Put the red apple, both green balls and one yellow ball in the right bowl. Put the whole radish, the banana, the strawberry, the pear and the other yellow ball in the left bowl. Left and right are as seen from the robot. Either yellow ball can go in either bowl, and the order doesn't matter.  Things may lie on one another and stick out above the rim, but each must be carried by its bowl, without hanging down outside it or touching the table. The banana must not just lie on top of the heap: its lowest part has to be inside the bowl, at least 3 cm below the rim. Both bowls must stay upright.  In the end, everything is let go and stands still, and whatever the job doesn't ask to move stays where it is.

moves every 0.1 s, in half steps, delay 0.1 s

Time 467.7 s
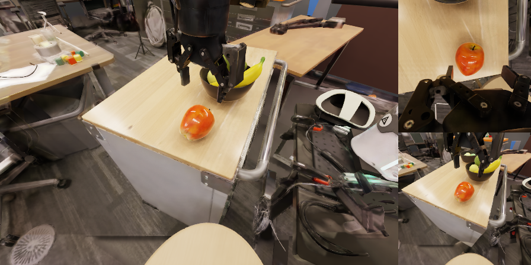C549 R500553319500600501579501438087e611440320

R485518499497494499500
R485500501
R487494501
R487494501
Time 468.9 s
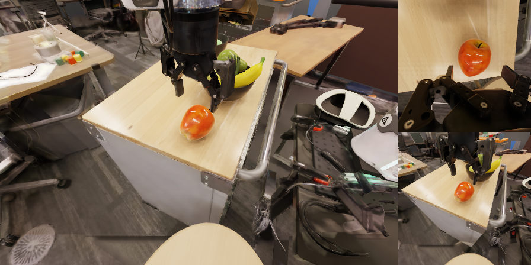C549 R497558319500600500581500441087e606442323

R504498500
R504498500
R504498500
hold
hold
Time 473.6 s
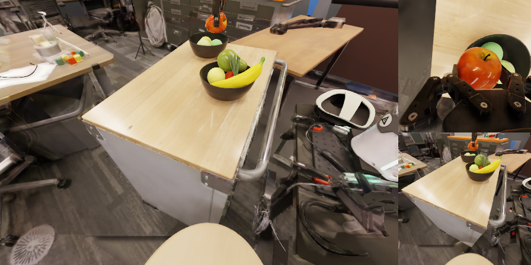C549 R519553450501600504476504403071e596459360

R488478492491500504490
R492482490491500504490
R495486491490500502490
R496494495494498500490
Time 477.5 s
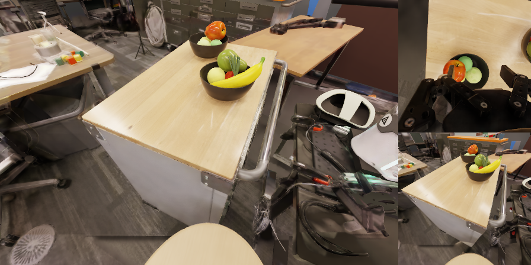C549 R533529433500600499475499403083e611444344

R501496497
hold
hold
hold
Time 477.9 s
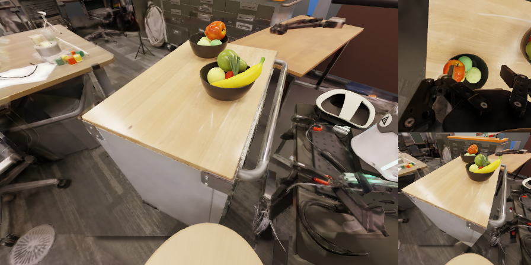C549 R533528432500600500475500403083e611444343

hold
hold
hold
hold
hold
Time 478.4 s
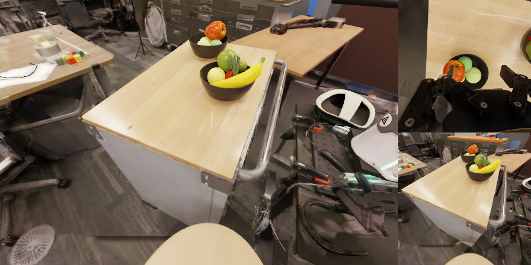C549 R533528432500600500475500403083e611444343

hold
hold
hold
hold
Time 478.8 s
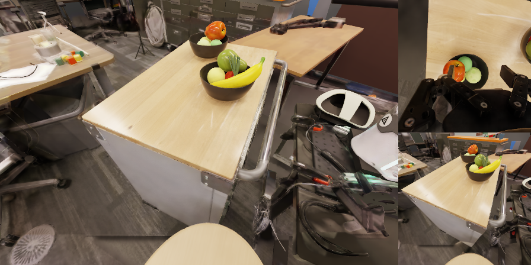C549 R533528432500600500475500403083e611444343

hold
hold
hold
hold
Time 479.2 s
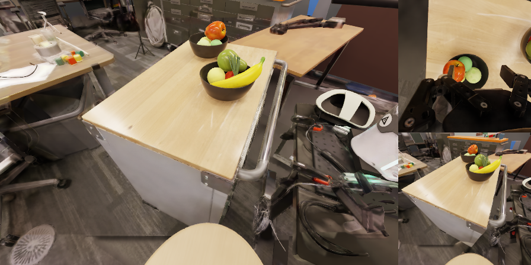C549 R533528432500600500475500403083e611444343

done
